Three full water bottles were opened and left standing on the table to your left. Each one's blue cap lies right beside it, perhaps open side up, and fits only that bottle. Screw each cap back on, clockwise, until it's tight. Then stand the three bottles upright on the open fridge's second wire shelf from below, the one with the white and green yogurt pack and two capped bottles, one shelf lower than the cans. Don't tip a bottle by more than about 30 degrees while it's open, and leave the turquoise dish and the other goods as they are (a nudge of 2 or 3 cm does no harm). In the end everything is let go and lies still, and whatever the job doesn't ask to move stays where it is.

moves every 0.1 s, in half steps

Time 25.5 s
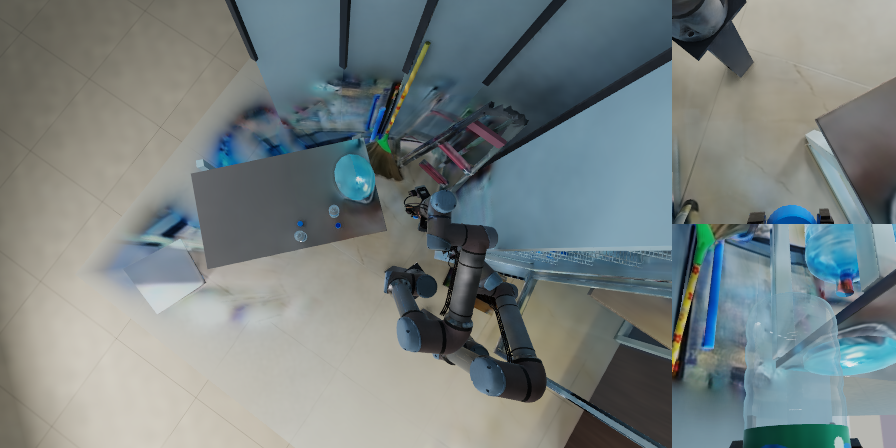C584 R620811276446536576418500443053 L584788288500600500404500527030

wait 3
L513502500
L546500495
L593500484500504500490
L641498467500508500490
L674498447500510500490
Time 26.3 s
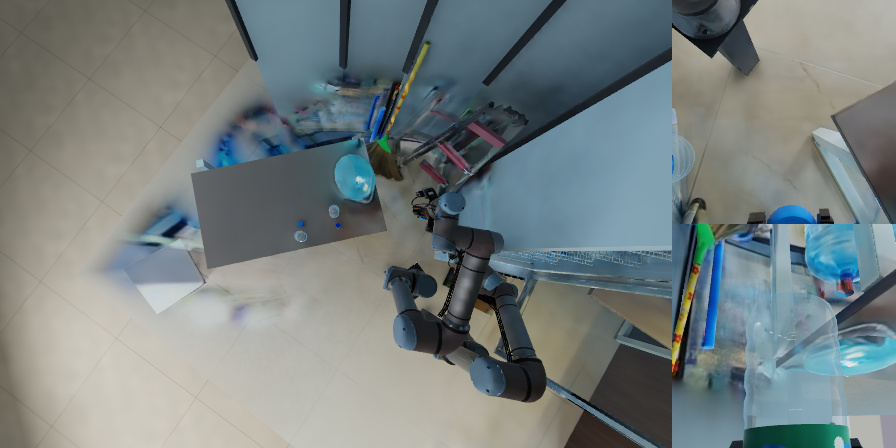C584 R620811276446536576418500443053 L594787287500600500404500528030

L686500428500512500490
L678502417500512500490
L654504415498512501490
L614506428498508501490
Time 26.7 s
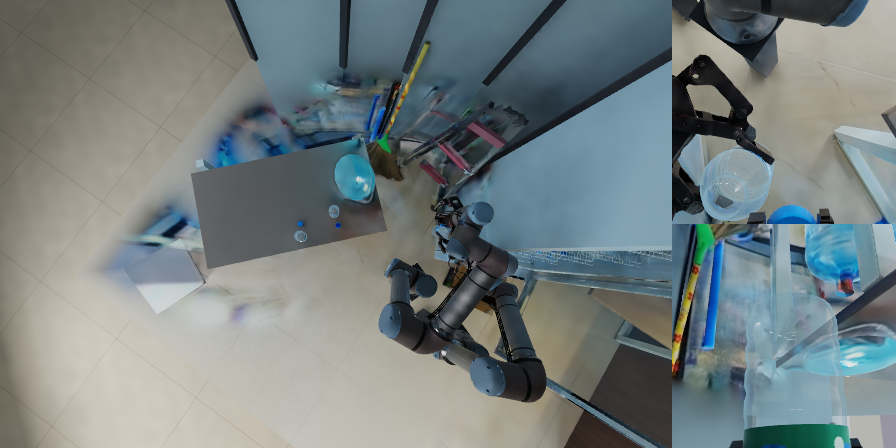C584 R620811276446536576418500443053 L615787278501600500406500533030

L574504448498506501490
L541504468
L519502483
L508502491
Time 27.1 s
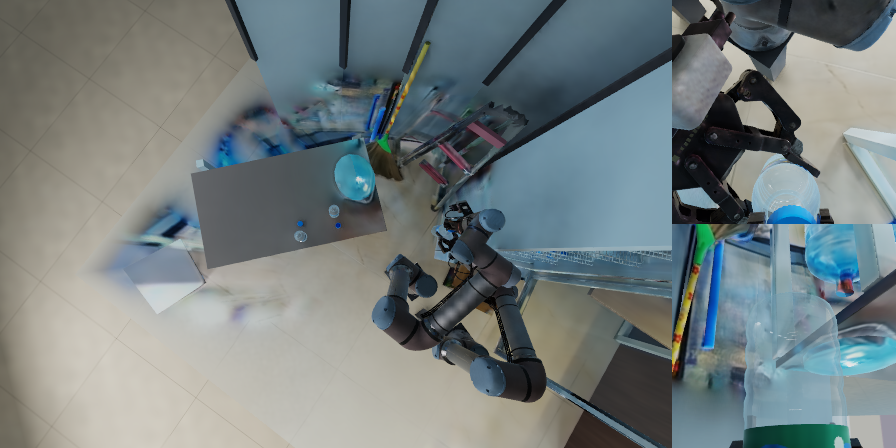C584 R620811276446536576418500443053 L622788273500600500406500535030

L504502495
hold
hold
hold
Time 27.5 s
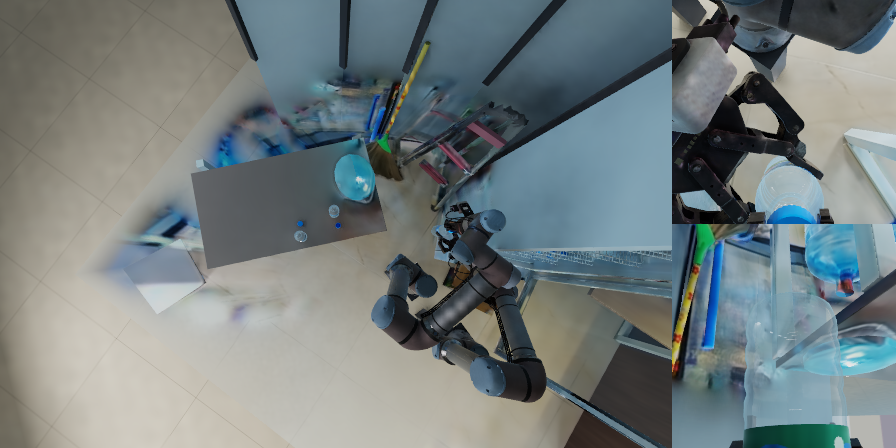C584 R620811276446536576418500443053 L622788273500600500406500535030

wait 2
L500502503
L500504503
L500508503
L500510503
L500512503
L500512503
